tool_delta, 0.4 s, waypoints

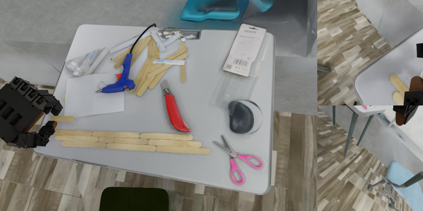R 290 609 -166, 18 61 77, -97 -1 24, 150, tips -94 -46 167, -184 -207 116, -161 -231 111, -38 -90 42, -19 -109 35. L -489 694 297, 4 99 14, 9 -14 99, 17, tips -95 81 142, -88 104 144, -57 110 138, -37 91 42, -19 109 35. Camera 727, -20 90 39, 98 22 0

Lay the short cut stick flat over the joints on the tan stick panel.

Rt500500500i500500500m501501501r500500500l500500500 L426469497501508504499t500500500i500500501m500500500r500500500l500500501
